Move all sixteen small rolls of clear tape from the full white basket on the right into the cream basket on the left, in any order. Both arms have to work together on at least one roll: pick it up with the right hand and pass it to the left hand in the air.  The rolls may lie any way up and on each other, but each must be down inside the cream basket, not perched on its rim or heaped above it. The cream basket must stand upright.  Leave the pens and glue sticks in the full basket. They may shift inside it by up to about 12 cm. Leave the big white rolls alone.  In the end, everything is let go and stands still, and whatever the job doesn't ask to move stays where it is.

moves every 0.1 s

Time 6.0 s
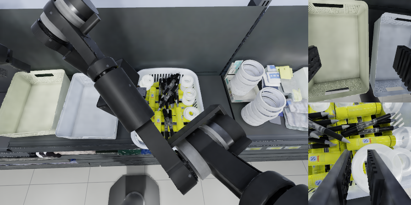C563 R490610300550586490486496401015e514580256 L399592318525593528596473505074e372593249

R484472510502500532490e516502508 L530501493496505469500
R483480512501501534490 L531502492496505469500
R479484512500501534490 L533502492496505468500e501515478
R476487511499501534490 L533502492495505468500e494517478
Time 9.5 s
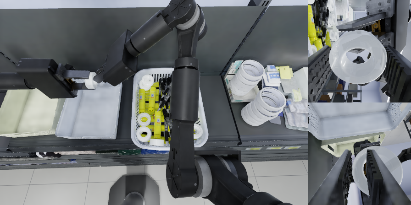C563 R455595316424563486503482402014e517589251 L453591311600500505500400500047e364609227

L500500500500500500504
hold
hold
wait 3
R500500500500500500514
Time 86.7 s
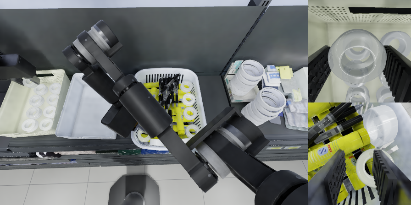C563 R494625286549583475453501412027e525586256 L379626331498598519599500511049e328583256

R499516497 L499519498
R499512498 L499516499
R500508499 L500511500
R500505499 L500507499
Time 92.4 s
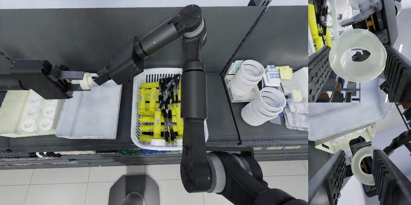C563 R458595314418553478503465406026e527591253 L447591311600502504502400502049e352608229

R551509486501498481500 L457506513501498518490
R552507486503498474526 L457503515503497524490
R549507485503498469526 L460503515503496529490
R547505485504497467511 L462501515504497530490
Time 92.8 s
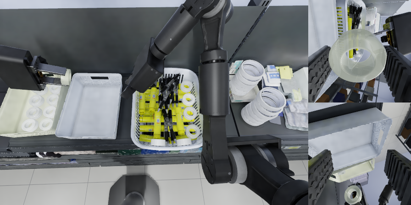C563 R479599307446581477493469405052e539590257 L431594316592538509537407503048e336601238

R547504485504496467500 L462501515504497530490
R547504485503496467500 L462501516503497530490
R547505484503497467500 L463501516503497529490e488466534
R547505484503497467500e517489509 L464503517503497529490e494467532
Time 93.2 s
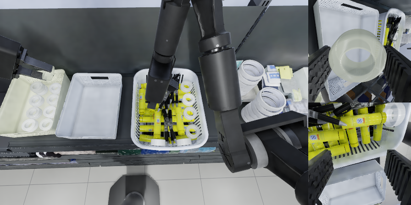C563 R500602300492598480485479403052e547585264 L415596321567573514574432504048e327588251

R546505484503496467500 L466504517503497529490
R545507484503496468500 L467509517503497529490
R546508484503496467500 L469513517503497529490
R547513483503496467500 L473520515502497529490
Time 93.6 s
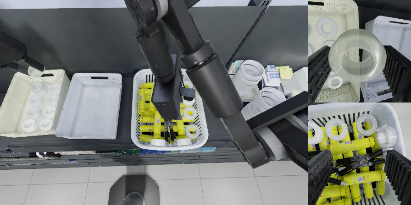C563 R519605294539591487484493402052e555582266 L400602328528594518595470508048e327576262

R547516483503496468500 L477525515502497529490
R540523484501498479500 L485530512501498523490e524495510
R533529487500499489500 L491533510501499516490e523506502
R520525492500500495500 L498527504500500507490
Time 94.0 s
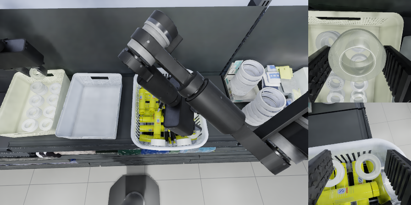C563 R535615289562578491486500401052e563583264 L393614333499598519599499511048e334573266

R509518496 L501518501
R502509498 L500509501
R500503499 L500503500e505504498
Le505504498
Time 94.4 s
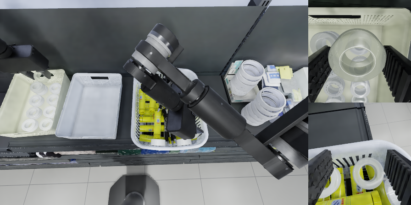C563 R536618289563577491486500401052e565585262 L394617333498598519599500510048e335575265

hold
hold
hold
hold
R500504500500500501474 L500505499
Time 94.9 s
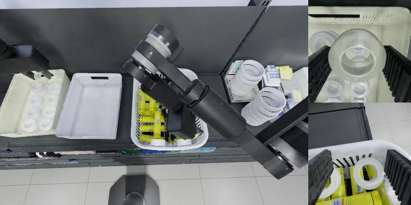C563 R536618289563577491486500401045e565585262 L394618333498598519599500510048e336576265

R499508501500500500474 L500510498
R499513500500500500488 L499518498
R498516500 L499523498
R499517499 L499525498e507517489
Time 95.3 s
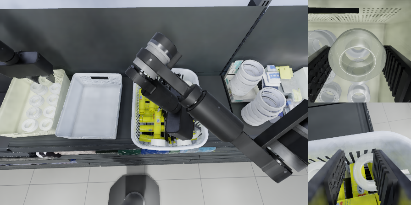C563 R536623289563577491486501401027e565587260 L394625332498598519599500510048e336579262

R500516499 L499525498e509517488
R500514499 L502522497
R500512499 L501517498
R500508499 L500511499
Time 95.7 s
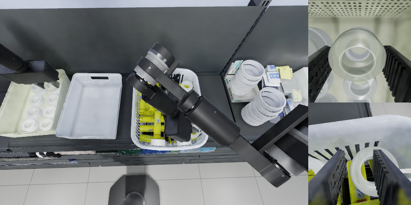C563 R536629289563577491486500401026e565589258 L394633332498598519599500511048e338583259

R500505500 L500507499
R500502500500500500481 L500504500500500500514
R500501500500500500481 L500502500500499500509e506504497
R500500500500500500492 Le506504497
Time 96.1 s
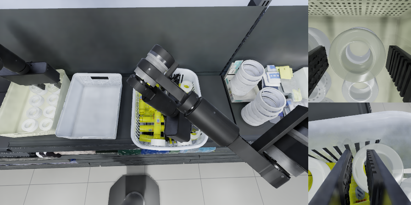C563 R536630289563577491486500401014e565589258 L394634332498598519599500511058e338585258

R500500500500500500494
R500500500500500500494
R500500500500500500494
R500491500 L500491499
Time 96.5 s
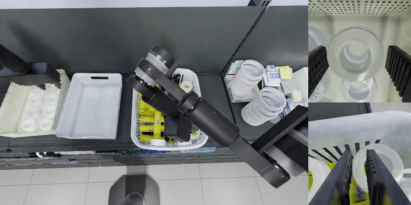C563 R536629289563577491486500401014e565589258 L394634331498598519599500511058e339585258

R500482500 L500482498
R499463500 L501463496500501500515
R498445502 L500446494500500500515
R481444510501500513490 L507441493500501487505
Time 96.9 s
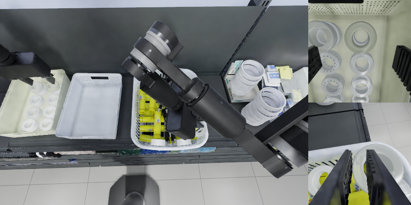C563 R534613288561579490485499401013e563584263 L395618329501598518599497510073e338582260

R466448516501500524490 L514444492500503475500e493506493
R455463519501501530490 L516457491499503470500e495518483
R448476520501501534490 L521468489498503467500
R445486519500500535490 L525476487498503467500
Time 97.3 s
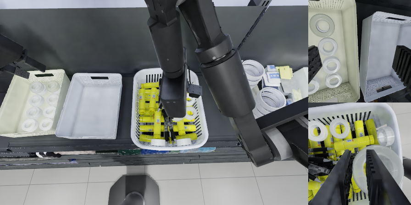C563 R515599296521597490487492401013e555582266 L403600325544588516589454505072e337587255

R445492519500500535490 L528481487498503467500
R444496519500501535490 L531487486498503467500
R444497519499501535490 L533491485497503467500
R444498518499500535490 L534495485497504466500e531531463
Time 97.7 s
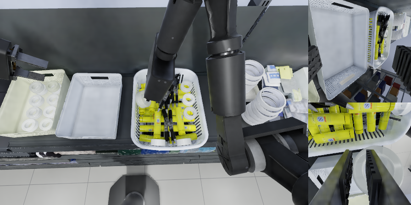C563 R491597304470595489493486401013e545588261 L417593319582556511557418500072e342599242

R445498518499500534490 L535498486497504466500e536528463
R444498518499500534490 L537499485496503466500
R443498519499500534490 L537501485496503467500
R449499517498500524490 L539502485496503475500
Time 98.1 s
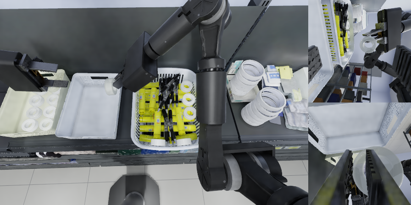C563 R467596312430570487501483401013e534593253 L432592314599512505512401499072e356607230

R454499514498500514490 L541501485497502482500e523508482
R467498510499500507490 L531500488499501491500e507505489
R479498506 L518504491
R491499503 L509501496
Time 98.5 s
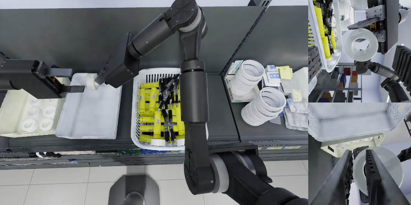C563 R455596315423563486502481402013e527592252 L443592311600500504500400500072e361610226

R497499500e505499502 L503499499
Re506500502 Le496500500
Le495500500
hold
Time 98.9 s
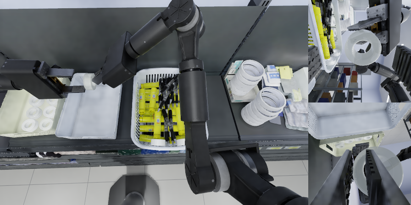C563 R454595314423562486503482402013e528592253 L443592310600500504500400500072e361610226

hold
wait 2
L504499499
L508497498
L512497498
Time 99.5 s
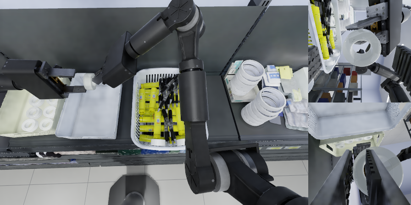C563 R454595315423562486503482402013e528592253 L445592310600501504501400500072e361610226

L516496498e491500503
L516497498e488500504
L513502497
L510501499500500500490
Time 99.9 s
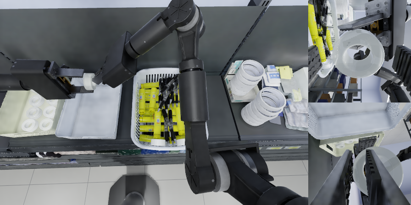C563 R454595315423562486503482402013e528592253 L451591310600500504500400500070e359609227

L506500499500500500490e491499504
L503499500500500500473e486499505
L500502499500500500476
L500501500500500500490
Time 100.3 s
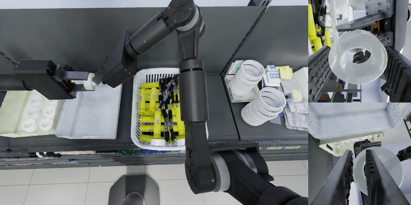C563 R454595315423562486503482402013e528592253 L453591310600500504500400500048e357609227

L500500500500500500493e495499502
L500500500500500500493
L500501500500500500493
hold
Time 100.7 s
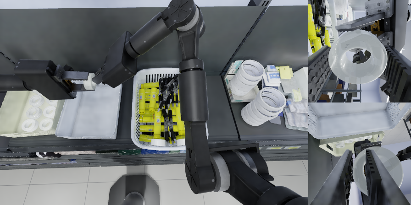C563 R454595315423562486503482402013e528592253 L453591310600500505500400500048e356609228

hold
R500499500500500500514
R501499500500500500514
R508501499500500500507 L492500500
R516501498 L484500501e482499503
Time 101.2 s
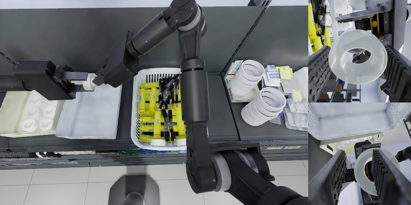C563 R456595315423562486503482402026e530592253 L451591309600499504499400501048e353609228

R534504495500500491500e526503505 L466503504500500508490e466495508
R548506491500500483500e532500509 L451506506500500516490
R552506491501500476526 L448503508500499524490
R548506491501500471526 L451504508500499529490
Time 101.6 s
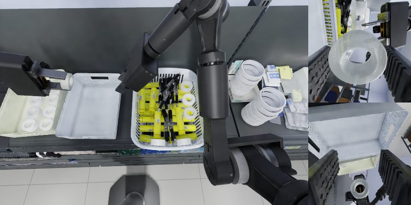C563 R475598311443581485499481402046e540591257 L433593311597525505525403504048e337604233

R546504490502500469512 L452502508501499531490
R546504490502500469500 L451502508501499531490
R546504490501499469500 L451501509501500530490e474465533
R546504490501499469500 L452501510501500530490e481463533
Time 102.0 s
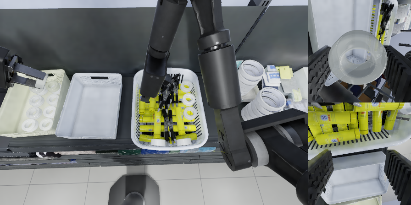C563 R494601306485598487492486401052e547584264 L413595313575566504565425507048e322590246

R545504490501500469500e510485512 L454501510501499530490
R545505489501500468500e509487509 L453504509500499530490
R543507488500499469500 L454509509500499530490
R544508488500499469500 L455512509500499531490
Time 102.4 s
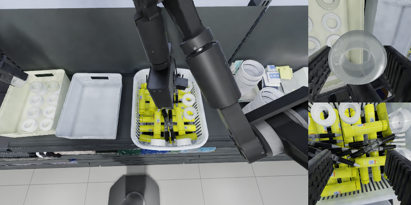C563 R513604302531595490487493401052e552579268 L394599315539592503591461510048e317576257

R545513488500500469500 L460520508500500530490
R546517488500500469500 L464526507500500530490e511485516
R538524490500500480500 L474533504499499522490e512499506
R529530491500500490500 L487537502499500513490
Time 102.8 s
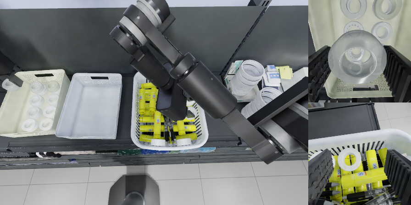C563 R530612298561579491486500401052e558579268 L380610318503600502599497511048e319570263

R518524494500500496500 L493529500500500506490
R508517497 L498519498
R502509499 L499509499
R501503499 L500503500e504504498
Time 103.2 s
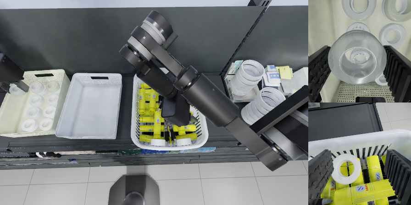C563 R533618298563577492486500401052e561581266 L379617317500600502599500511048e320572262

Le504503499
hold
hold
hold
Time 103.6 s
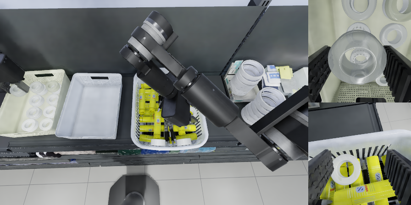C563 R533618298563577491486500401052e561582265 L379617317500600502599500511048e320573261

R501504501500500500474 L499505499
R502508501500500500474 L499509499
R502512501500500500488 L500516499
R502516501 L500522499
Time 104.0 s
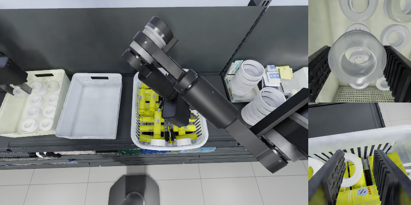C563 R534621298563578492486501401027e561583264 L379622318500600502599499511048e321575260

R502517500 L499524498
R501517499 L499523498e506515491
R500514499 L499520499e507514492
R500511499 L502517498
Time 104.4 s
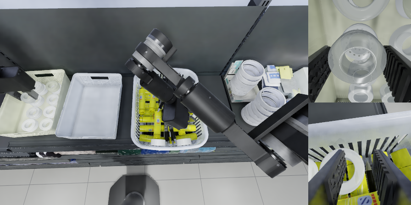C563 R534628298563577492486501401026e562585263 L378631317499600502599500511048e322580257

R500508500 L501511499
R500505500 L500507499
R500502500500500500480 L500503500499500500514
R500501499500500500480 L500501500499500500509
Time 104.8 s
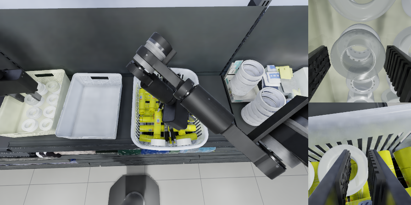C563 R534630298563577492486501401016e562586262 L378633317499600501599500511057e322581256

R500500500500500500491
R500500500500500500492
R500500500500500500492
hold
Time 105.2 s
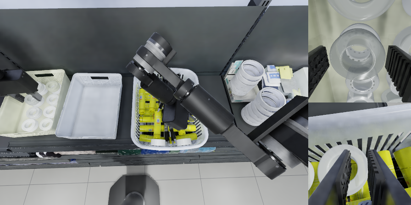C563 R534630298563577492486501401016e562585262 L378634317500600501599500511058e322581256

R500491500 L500491500
R500482500 L500482500
R499463500 L501462501501500500515
R498446502500500501490 L501445501501500499515
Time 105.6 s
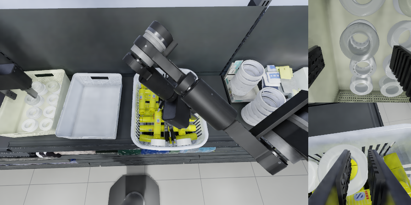C563 R534619297563577490486500401016e561583265 L378623316499600500599501511070e322578258

R482444506501500513490 L510439502502501487505
R468448508501500524490 L518440502502501476500e497501497
R457462509501501530490 L525453500501500470500e500515487
R450475510501501533490 L534465497501500467500
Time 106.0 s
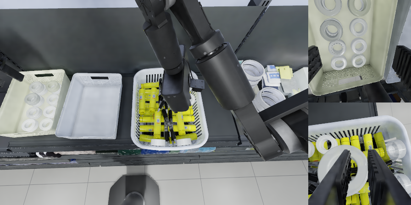C563 R520600300533594490486494401016e557578269 L388600317534594503593466509072e321579257

R446485509500500535490 L538477495501500466500
R445490509500500535490 L542484495501501466500
R445494508500501534490 L544492494500501467500
R444496507499501534490 L546495493500500466500
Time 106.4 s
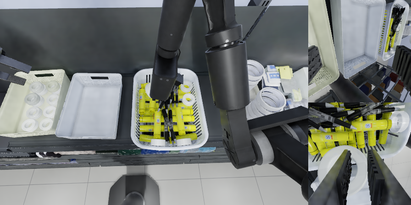C563 R497596304483598489491487401015e547585264 L406593315575565505565424504072e327592246

R444498507499500535490 L547499493500500466500e541541461
R444498507499500535490 L546502492499501466500e548537462
R444497506499500534490e464522471 L549500492499501465500
R443497506499500534490e462519470 L549500493499501466500
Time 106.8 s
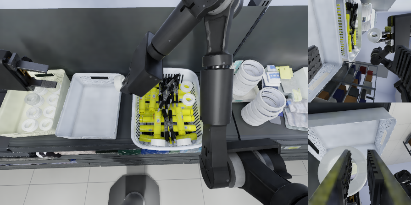C563 R473594307437577488500484401015e535593254 L425592313598520504520402500072e345606232

R447497506498501525490 L549501493499501475500
R453499505498501515490 L547501494498500484500
R465498503499499507490 L535499495499500492500
R478499501 L522500496
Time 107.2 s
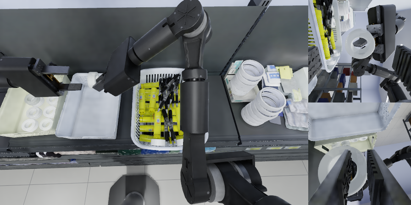C563 R457594308423563486503482402015e526595248 L440591312600500504500400500072e359609227

R490499501e504498503 L510500498e495500501
R498499500e508501502 L503500499e491500502
L499502499
hold
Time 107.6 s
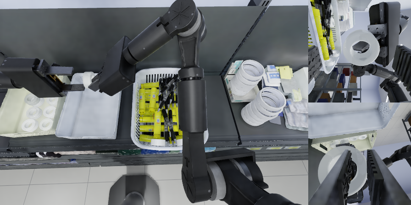C563 R454593308423562485504482402015e526594249 L443592312600499504499400500072e358609227

hold
L506499499
L512498497
L518497496
L522497496e498499504
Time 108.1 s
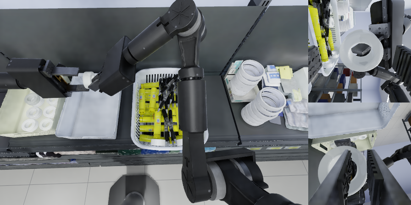C563 R454593308423562485504482402015e526594249 L448591311600500505500400500072e360609227

L517498498500501500490e491498505
L509502498500501501490
L504500500500500500473
L502499499500500500476
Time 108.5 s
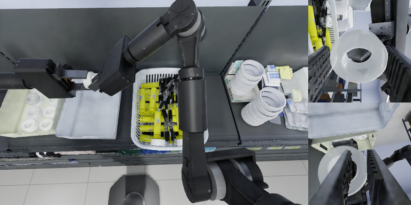C563 R454593308423562485504482402015e526594249 L452591311600500504500400500049e358609228

L500500500500500500490e490499503
L500500500500500500493e490499503
L499502499500500501493
L500500500500500500493
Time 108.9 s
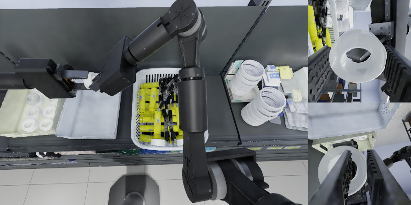C563 R454593308423563485504482402015e527595249 L452591311600500504500400500048e356609229

hold
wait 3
R500500500500500500514
R500500500500500500512 L499500500
R508500501500500500505 L492500500
